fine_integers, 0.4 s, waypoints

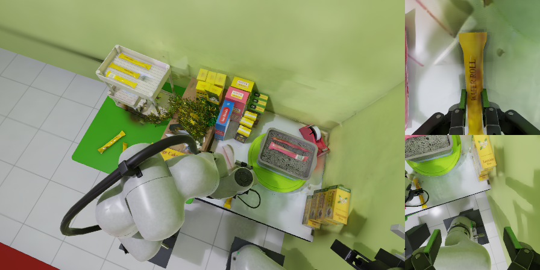R 149 -369 506, 25 -7 -97, -26 -96 0, 91. L 283 -74 17, 0 -1 -100, -3 -100 1, 24. Camera 107 26 1134, 33 12 -93, 34 -94 0
14920,-36871,50650,30512,-4088,4058,9074,28318,-7413,1709,31264,-479,63,2394

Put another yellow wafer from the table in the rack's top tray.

14929,-36858,50646,30515,-4087,4036,9080,28244,-6799,6090,31366,-607,73,2366
